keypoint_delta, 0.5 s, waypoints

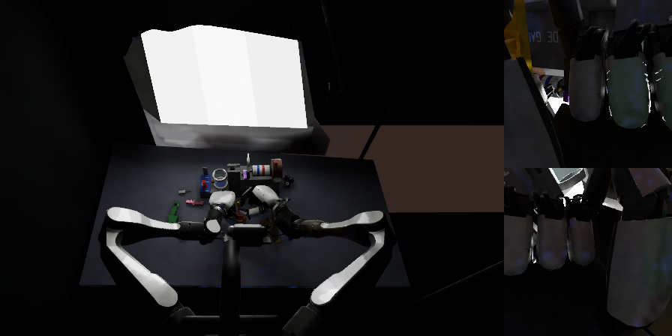R -26 1047 535, -97 20 -15, 17 8 -98, 7, tips 30 88 67, 32 55 71, 19 75 5, 35 73 -7, 50 72 -24. L -51 1111 537, 73 67 12, -17 1 99, 26, tips 38 -104 66, 38 -53 68, 19 -76 8, 34 -73 -5, 46 -74 -24. Camera 1137, 1 82 57, 100 -2 0

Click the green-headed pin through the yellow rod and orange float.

R501507497503509490502507503t500500500i500499500 L478498501497501508500501495t500500500i500500500m500500500
